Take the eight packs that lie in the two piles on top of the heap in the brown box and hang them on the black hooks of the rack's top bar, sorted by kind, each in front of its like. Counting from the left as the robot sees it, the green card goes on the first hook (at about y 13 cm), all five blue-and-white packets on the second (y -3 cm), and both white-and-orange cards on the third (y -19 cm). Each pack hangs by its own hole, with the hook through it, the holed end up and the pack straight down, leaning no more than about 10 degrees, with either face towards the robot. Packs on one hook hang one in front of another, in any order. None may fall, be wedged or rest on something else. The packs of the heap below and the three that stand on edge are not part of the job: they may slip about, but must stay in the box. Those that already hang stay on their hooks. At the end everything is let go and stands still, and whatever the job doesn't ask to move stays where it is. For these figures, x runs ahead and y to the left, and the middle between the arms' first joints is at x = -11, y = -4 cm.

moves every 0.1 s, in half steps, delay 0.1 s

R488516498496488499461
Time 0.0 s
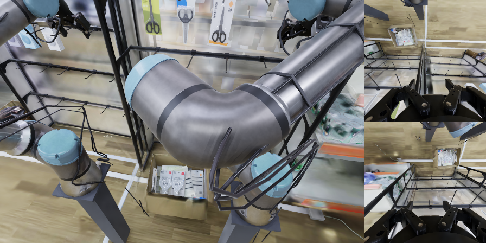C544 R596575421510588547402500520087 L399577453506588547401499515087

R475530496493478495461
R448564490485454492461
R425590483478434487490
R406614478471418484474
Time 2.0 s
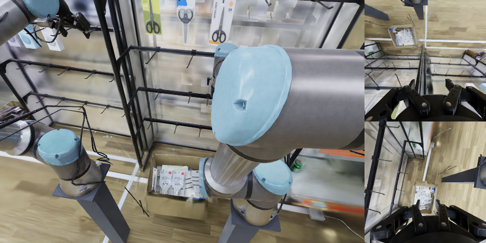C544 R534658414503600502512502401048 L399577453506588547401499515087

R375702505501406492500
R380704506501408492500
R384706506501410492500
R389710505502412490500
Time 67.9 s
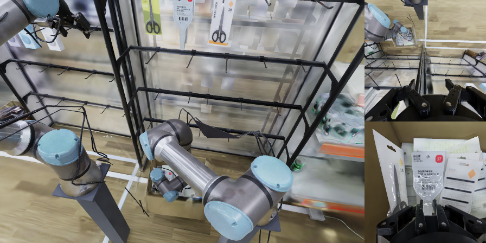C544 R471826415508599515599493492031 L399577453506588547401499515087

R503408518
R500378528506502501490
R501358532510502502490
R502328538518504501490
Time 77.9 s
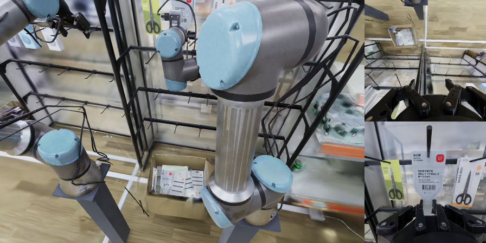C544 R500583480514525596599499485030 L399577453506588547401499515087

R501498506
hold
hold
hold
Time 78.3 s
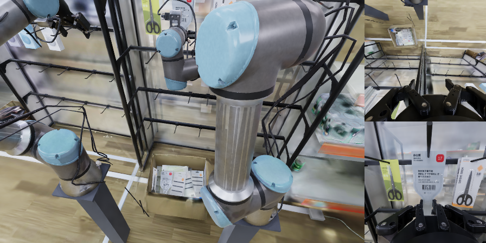C544 R500583481514525596599499485030 L399577453506588547401499515087

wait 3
R500500498500500500518
R500500498500500500518
R500500498500500500518
R500500500500500500518
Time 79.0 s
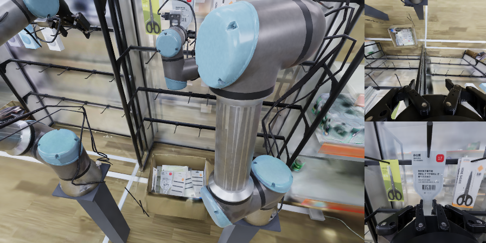C544 R500583481514525596599499485039 L399577453506588547401499515087

R500500500500500500509
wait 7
R497496482
R495492464
R491492439
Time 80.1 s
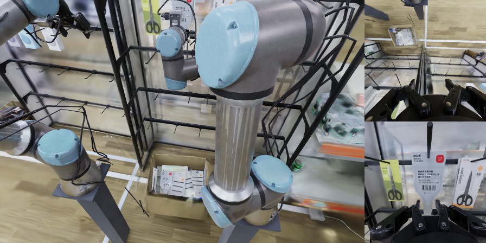C544 R500582480514525596599499485048 L399577453506588547401499515087

R488494421
R482506385
R476520356
R473552334494500501500
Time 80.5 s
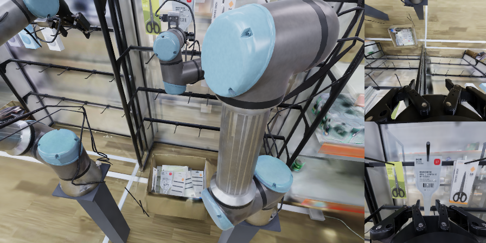C544 R498582469514525596599499485048 L399577453506588547401499515087

R470582320488500502500
R475626334474500502500
R478660354462500502500
R483688377452500503500
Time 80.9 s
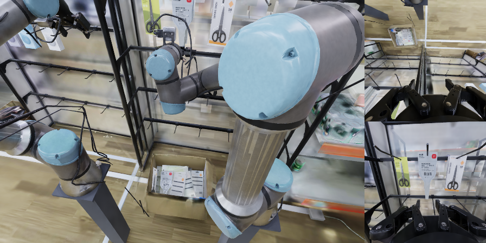C544 R494593449514532594599499486048 L399577453506588547401499515087

R486706393446500502500
R486718409444500503500
R486726419444498503500
R483732432446498502500
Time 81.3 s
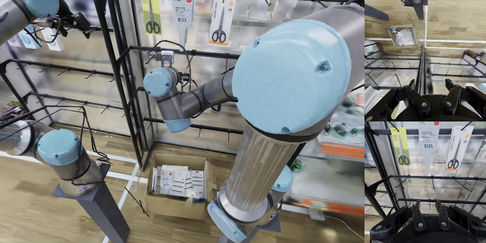C544 R492618437513552584599497486048 L399577453506588547401499515087

R481736440448500502500
R480738450452500503500
R479738459454500503500
R477740469458500502500
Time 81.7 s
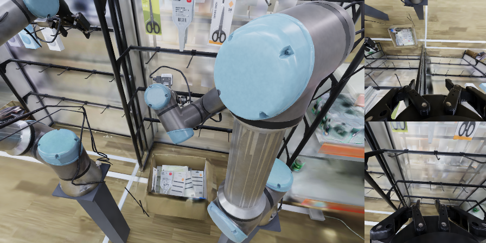C544 R490646430512569572599496488048 L399577453506588547401499515087

R476740477460500502500
R475740484462500502500
R476740488464500502500
R474738492466500503500
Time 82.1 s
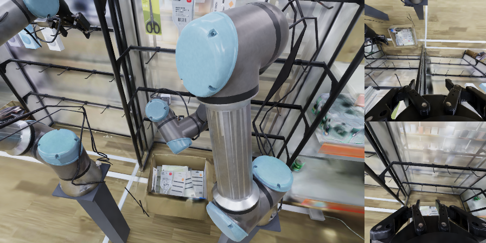C544 R487675428511580559599494489048 L399577453506588547401499515087

R472738492468500503500
R473738494468500503500
R473740494468500503500
R473740494468500503500
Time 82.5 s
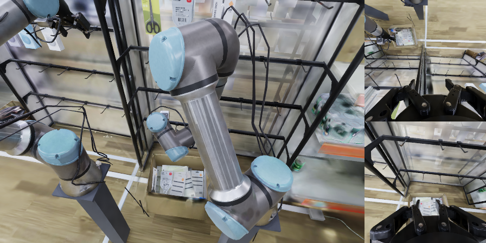C544 R483703427510587548599494490048 L399577453506588547401499515087

R475740494468500503500
R475740494468500503500
R475740494468500503500
R475740494468500503500
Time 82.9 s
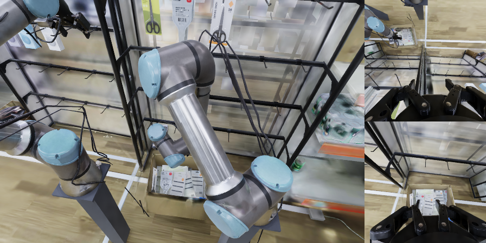C544 R480731427509593536599494491048 L399577453506588547401499515087

R474740492470500501500
R476740489474500500500
R476740489476500502500
R478740487482500501500
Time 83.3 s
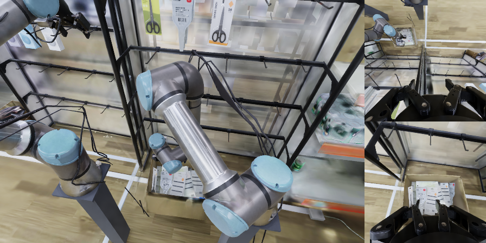C544 R476760426509596525599493492048 L399577453506588547401499515087

R480740487486500500500
R482728487490500502500
R483714484494500501500
R488676486
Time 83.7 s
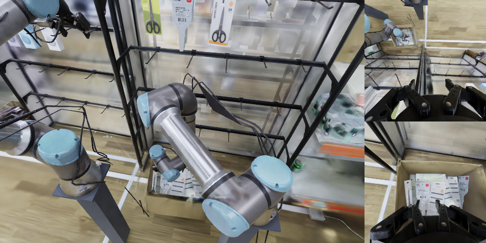C544 R474787425508598520599493492048 L399577453506588547401499515087

R492642487
R495594491
R497560492
R499534494
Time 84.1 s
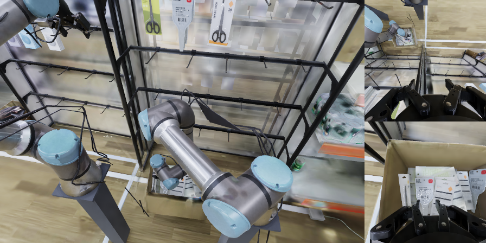C544 R473803424508598519599493492048 L399577453506588547401499515087

R499518496
R501510496
R501506496
R502504498
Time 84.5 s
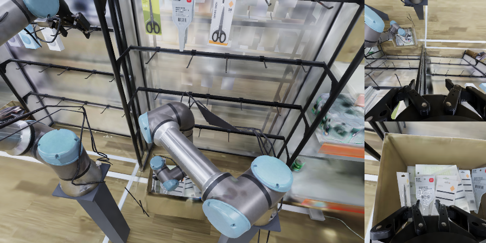C544 R473805424508598519599493492048 L399577453506588547401499515087

hold
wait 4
R498516490
R497534480498498500500
R495560464496498501500
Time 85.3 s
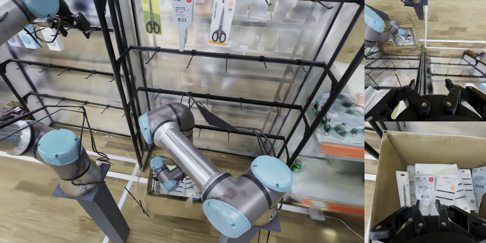C544 R473806423508598519599493492048 L399577453506588547401499515087

R491582453494496501500
R490594447494496501500
R492598445494496501500
R495590456
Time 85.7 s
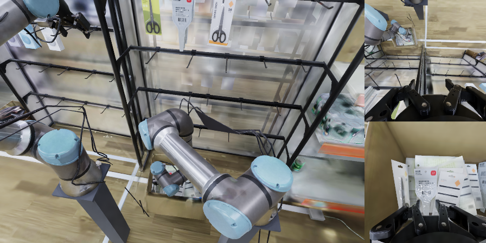C544 R472816418508598517600493494048 L399577453506588547401499515087

R497580470
R500562486
R501548496
R502532500
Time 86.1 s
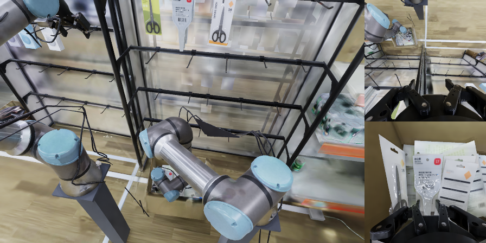C544 R472825415507599516600494495048 L399577453506588547401499515087

R500520500
R500512500500500500472
R500506500500500500472
R500502500500500500472
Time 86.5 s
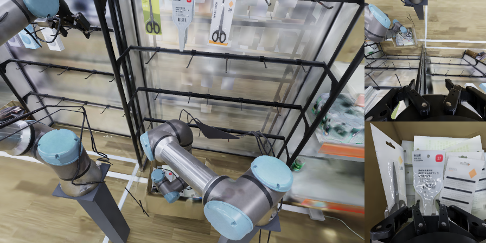C544 R472827415507599515600494495048 L399577453506588547401499515087

hold
R500500500500500500486
R500500500500500500490
R500500500500500500490
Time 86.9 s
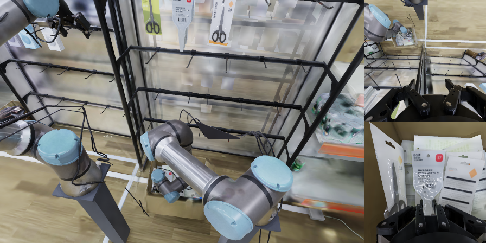C544 R472827415507599515600494495030 L399577453506588547401499515087

R500500500500500500490
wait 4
R501482504
R501464508
R502434514
R501408520
R500380528506502501490
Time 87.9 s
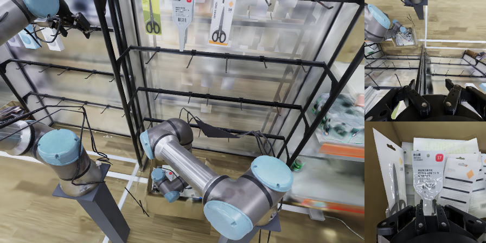C544 R472823415507599515600493495030 L399577453506588547401499515087

R503358532510504502490
R504330538517506504490
R505308544523508503490
R505302544525508502490
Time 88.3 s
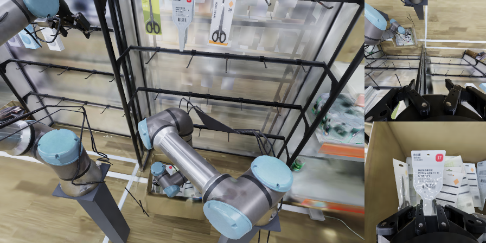C544 R472806419507598519600494493030 L399577453506588547401499515087

R505306544525508502490
R503336536521508503490
R502368528517506504490
R501410518512504502490
